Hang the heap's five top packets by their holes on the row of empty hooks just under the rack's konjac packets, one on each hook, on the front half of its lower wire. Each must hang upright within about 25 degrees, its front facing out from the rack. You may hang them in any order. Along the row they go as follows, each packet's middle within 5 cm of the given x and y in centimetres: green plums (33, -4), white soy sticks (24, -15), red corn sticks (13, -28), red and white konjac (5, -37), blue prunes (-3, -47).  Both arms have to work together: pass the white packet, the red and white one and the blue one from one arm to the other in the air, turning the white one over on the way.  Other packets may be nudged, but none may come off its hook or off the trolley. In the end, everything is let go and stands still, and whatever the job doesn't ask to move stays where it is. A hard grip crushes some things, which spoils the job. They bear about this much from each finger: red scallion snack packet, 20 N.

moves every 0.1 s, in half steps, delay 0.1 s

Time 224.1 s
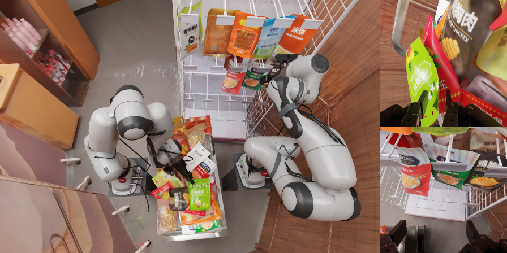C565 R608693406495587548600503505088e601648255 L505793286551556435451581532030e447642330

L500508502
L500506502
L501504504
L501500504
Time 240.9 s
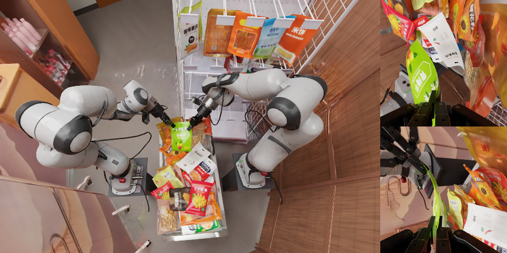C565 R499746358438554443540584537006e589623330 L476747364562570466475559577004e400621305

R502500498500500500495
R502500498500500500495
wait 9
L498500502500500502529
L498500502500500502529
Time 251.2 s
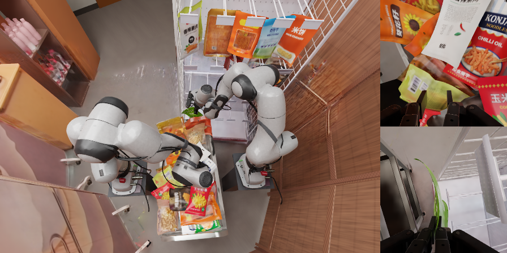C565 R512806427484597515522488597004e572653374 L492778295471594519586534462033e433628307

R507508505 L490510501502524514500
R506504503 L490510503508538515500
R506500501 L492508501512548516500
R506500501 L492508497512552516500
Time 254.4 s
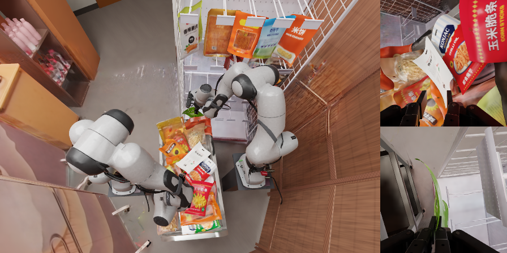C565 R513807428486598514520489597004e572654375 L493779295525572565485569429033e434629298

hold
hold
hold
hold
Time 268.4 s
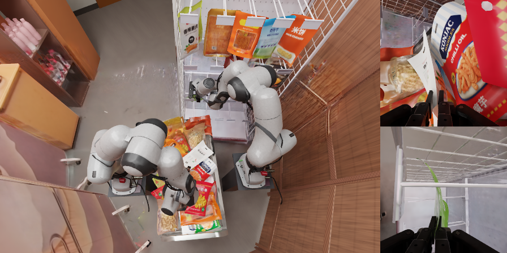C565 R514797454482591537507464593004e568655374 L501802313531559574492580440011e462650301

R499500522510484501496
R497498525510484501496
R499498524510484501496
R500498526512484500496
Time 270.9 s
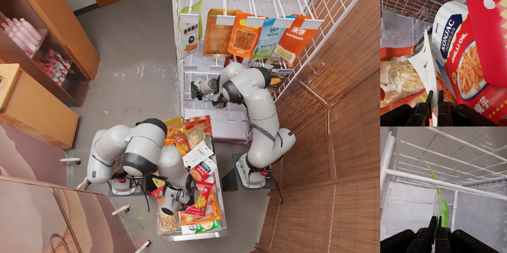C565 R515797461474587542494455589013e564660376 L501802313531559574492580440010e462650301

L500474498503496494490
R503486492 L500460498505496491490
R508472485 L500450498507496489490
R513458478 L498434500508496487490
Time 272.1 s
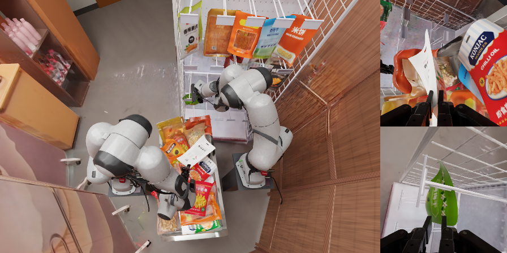C565 R515788448473587542493455589018e559650364 L501780311534551579505583445010e447637297

R512460410498512500500 L463418523527498462491
R502440413496516503500 L461424524525498460491
R495420420495520505500e540416412 L463428525521498463491
R489390423491530507500 L460416534523496459491
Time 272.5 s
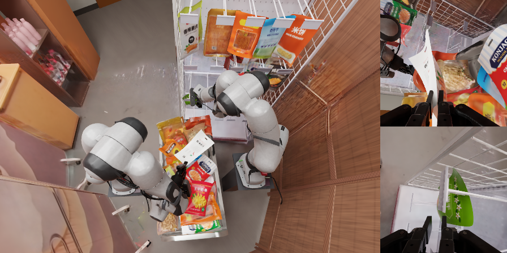C565 R512785437474586543496455589018e555646354 L495771314540536584517587454010e443635294

R490370425485540508500 L453404541524494454491
R489354421479546511500 L446392548525492450491
R488344415473550512500 L442386550525492448491
R494348410469550512500 L441380555525490448491
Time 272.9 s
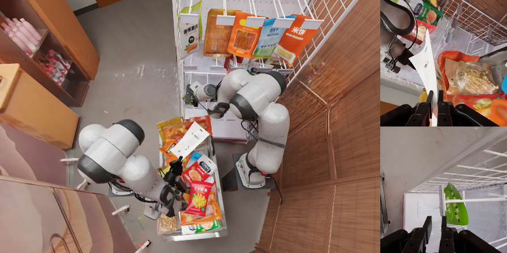C565 R506768430476587543512459590018e565634343 L488761321540520589534587465010e440634292

R502352409465550513500 L439376557525490448491
R510374412465544511500 L459402538519494461491
R517394415465538509500 L480432519512500472491
R520422429471530506500 L496454503508504483491
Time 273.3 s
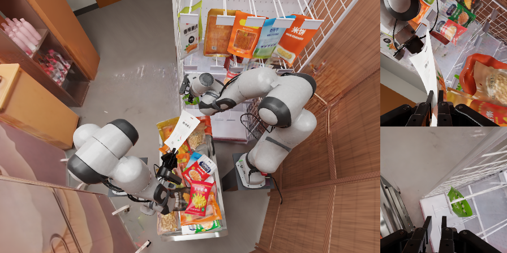C565 R502745420479592534539476589018e585624331 L479748330536504593552582477010e436631291

R520430429468528504500 L501466496506506487491
R516432427464530505500 L503470494504506487491
R511444436468528504500 L503472492505506489491
R509436434466530505500 L503478494505504491491
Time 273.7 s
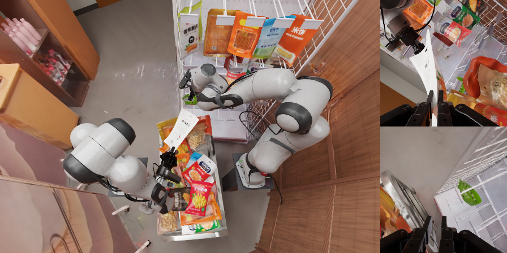C565 R503735413479595524551489586018e594622325 L479745330537502593555580477010e434630291

R511434430462532505500 L501484496503502494491
R510448440468526504500 L500492498
R511444436466526505500
R516442429460528505500
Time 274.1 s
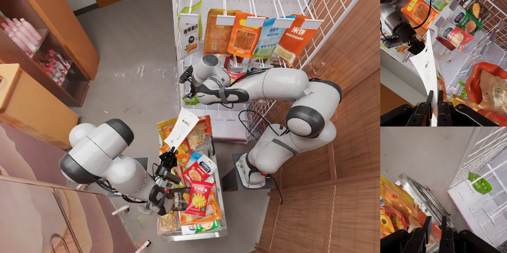C565 R503727407479597514560501580018e600621322 L479743329538499592557579477010e433630291

R521438418452532507500
R524434414450532507500
R528436413448532507500
R532438411447530509500
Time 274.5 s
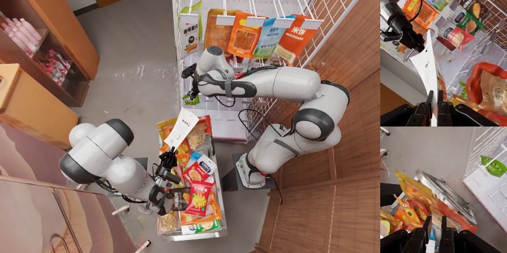C565 R505719398475597498569519570018e606622320 L479743329538499593557579478009e433630291

R534444409445530510500
R538448408445528508500
R538454410447524507500
R535460416452522507500
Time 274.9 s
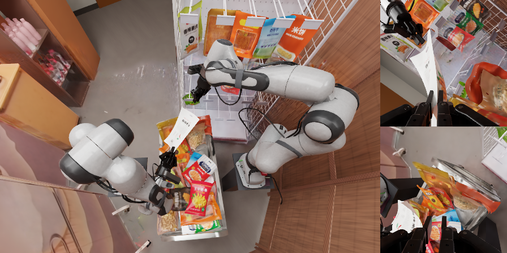C565 R510710386468592476576540551018e613622317 L479743329538499593557579478009e433630291

R532468423458518506500
R524480438468514502500
R524486442472510502500
R523490446474510502500
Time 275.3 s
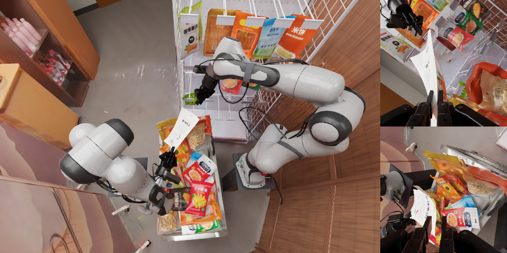C565 R512706380463587466577549541018e618623316 L479743329538499593557579478009e433630291

R523492448474508502500
R521492451476508501500
R522492453478508501500
R520490455480508501500
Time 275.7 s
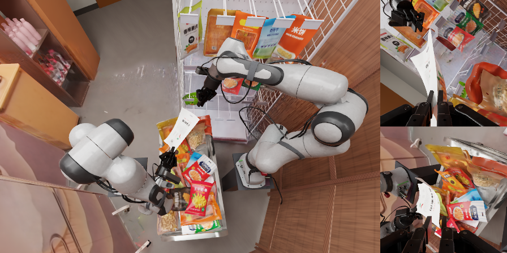C565 R514705377461583461578553535018e620624316 L479743329538499593557579478009e433630291

R520490455480508501500
R520490457480508501500
R519492461482506500500
R518496467486504498500
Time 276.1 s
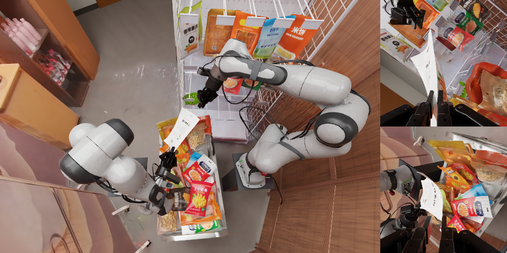C565 R515704374459581458578555530018e622624315 L479743329538499593557579478009e433630291

R514496472488504498500
R513498474488504498500
R513498474488504498500
R513498474488502498500
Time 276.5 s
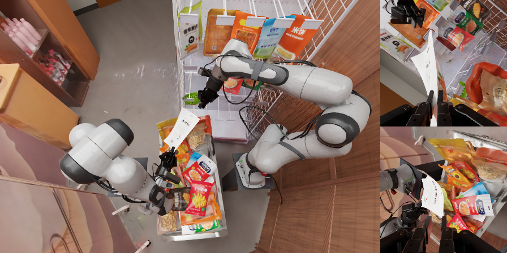C565 R516704373458580456578556528018e623625314 L479743329538499593557579478009e433630291

R511498480492502499500
R506498487
R503498492
R499498496
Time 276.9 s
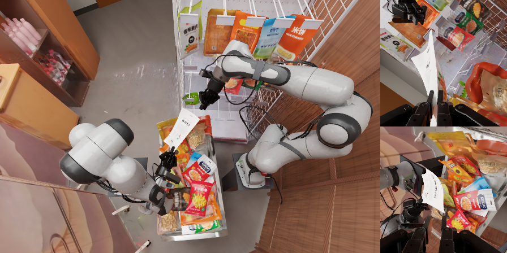C565 R517704370458578454578557526018e624625314 L479743329538499593557579478009e433630291

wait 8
R499502504
R499502504
R499502504
hold
hold
hold
hold
hold
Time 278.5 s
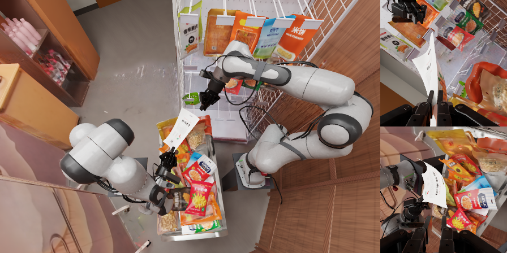C565 R517704370458578454578557525018e625625314 L479743329538499593557579478009e433630291

R498498502
R496516501496502513521
R494536497489504526521
R493556493485504538519
R496572486482506543510
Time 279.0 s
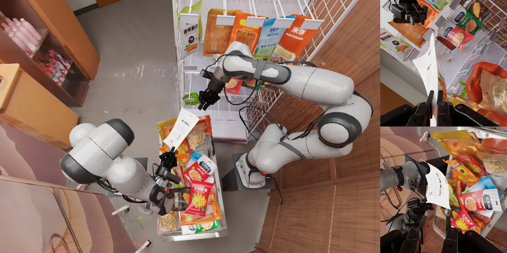C565 R516705370453574452575562522035e625625315 L479743329538499593557579478009e433630291

R497576480482506545500
R493576477484506545500
R484566472489504536500
R478556471493502525500
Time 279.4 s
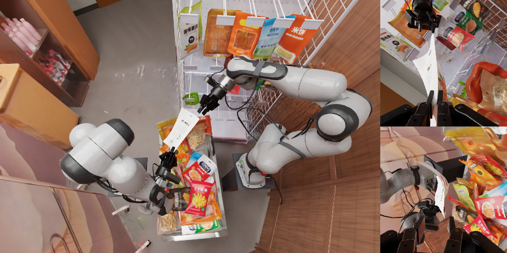C565 R515715369437557447560579512040e625626319 L479743329538499593557579478009e433630291

R480540474498500516500
R479530477501500510500
R481524478503500506500
R485520478
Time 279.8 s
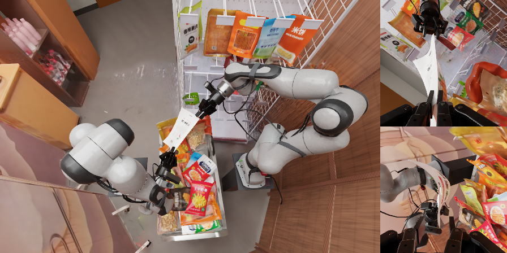C565 R512720366432550446554583509040e623625323 L479743329538499593557579478009e433630291

R489516481
R492516483
R492516483
R489518481
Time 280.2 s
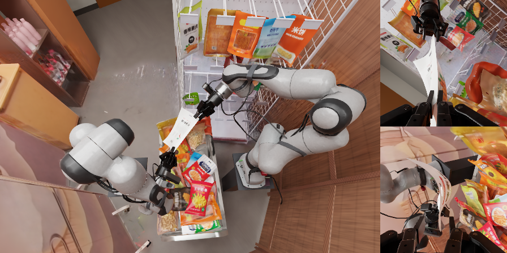C565 R510722365432550446554584509040e622625324 L479743329538499593557579478008e433630291

R489520479
R491520481
R496518482e491496493
R498514486
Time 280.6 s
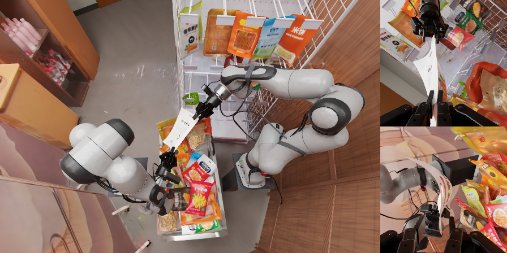C565 R508723363432549446554584509040e621625324 L479743329538499593557579478008e433630291

R501512490
R503510492
R505510493
R505508493
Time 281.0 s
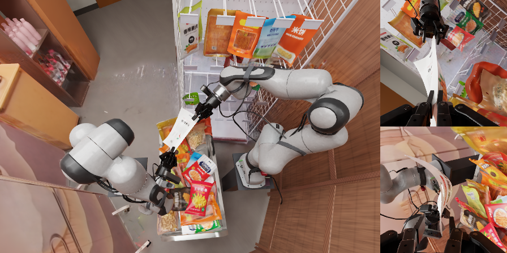C565 R507723363432549446554584509040e620624324 L479743329538499593557579478008e433630291

R505508493
R503506494
R501502496
hold
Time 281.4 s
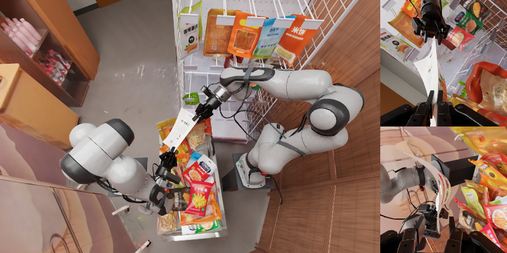C565 R508725362432550446553584510040e620624324 L479743329538499593557579478008e433630291

hold
hold
hold
hold
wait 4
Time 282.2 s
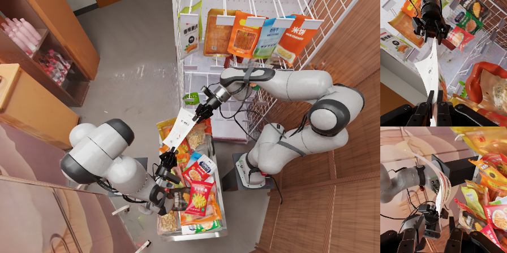C565 R508724362432550447553584510040e620624323 L479743329538499593557579478008e433630291

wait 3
R501504504
R499508508
R498512512
R496514517
R496514517
R496512515
R496510513
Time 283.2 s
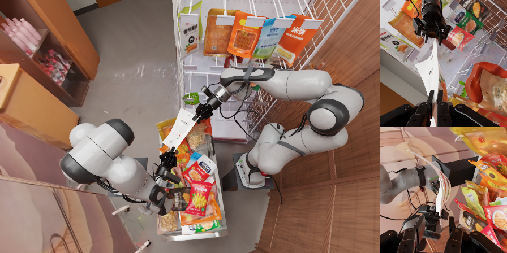C565 R508725363431549447553584509040e620624324 L479743329538499593557579478008e433630291

R496506513
R496506513
R495504511
R495502507
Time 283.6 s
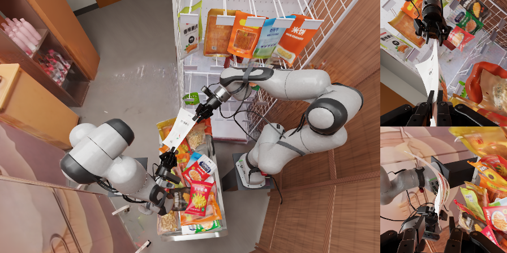C565 R508726364431550447553584510040e618624324 L479743329538499593557579478008e433630291

R496500503
hold
R501496496
R501496496
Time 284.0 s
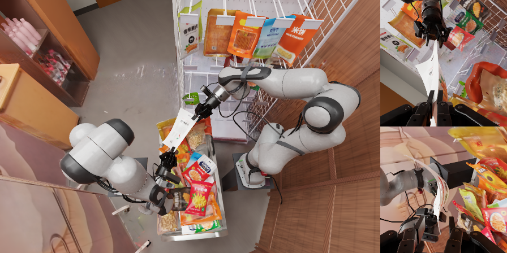C565 R507727365432550447553584511040e616624325 L479743329538499593557579478008e433630291

R501496496
R502496498
hold
hold
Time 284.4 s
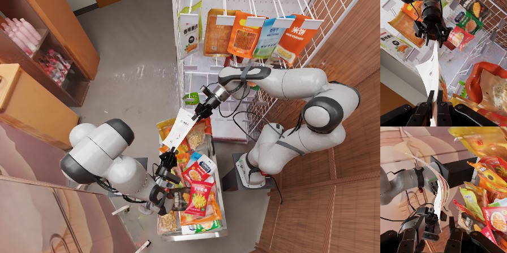C565 R507726364432550446553584510040e616624325 L479743329538499593557579478008e433630291

hold
R502498500500500500460
R502498500500500500460
R502498500500500500462
R502498500500500500472
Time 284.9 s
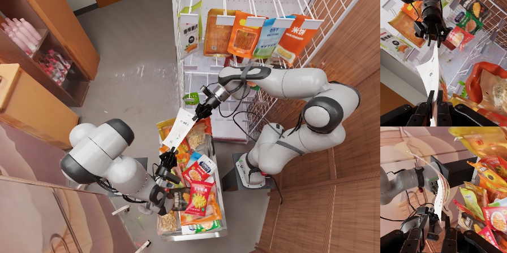C565 R507726364432550446553584510022e616624325 L479743329537499593557579478008e433630291

R500498498500500500482
R499498496500498500492
R499498496
R499498496
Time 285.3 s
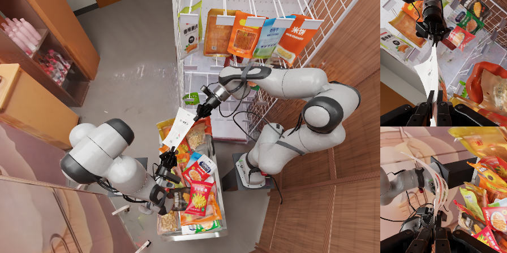C565 R508726364432549446553584510004e616624325 L479743329537499593557579478008e433630291

R499498496
R499498496
R499498496
R499498496
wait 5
L500502500500500500527
L500502500500500500527
L500502500500500500525
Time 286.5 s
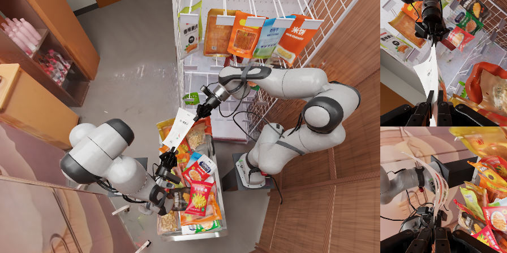C565 R507726364432549446553584511004e616624325 L479743329538499593557579477019e433630291

R501502504 L500500502500500500516
R503504506 L498500502500500500507
R503504506
R503504506
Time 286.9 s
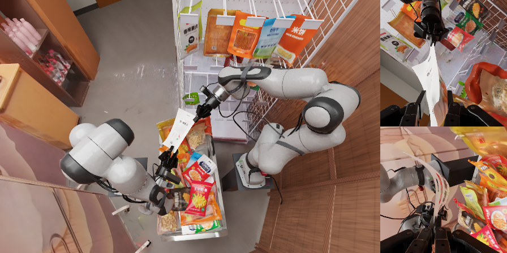C565 R507726363432549445553584511004e616624325 L479743329538499593557579477035e433630291

R503504506
R503504506
R503504506
R501502506
R501502504
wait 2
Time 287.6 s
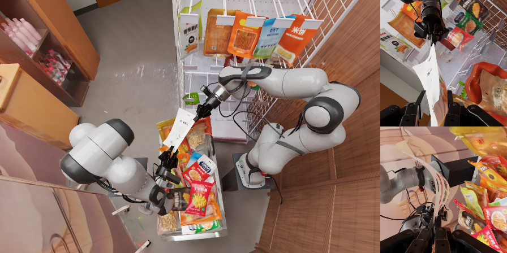C565 R508726364432549446553584510004e617624325 L479743329538499593557579477035e433630291

L497500496
L497500490
L491500477
L485500464
R501496524490514497496 L477500447
R504492546481526495496 L473500437
R504488562475534493496 L469488421497492506500
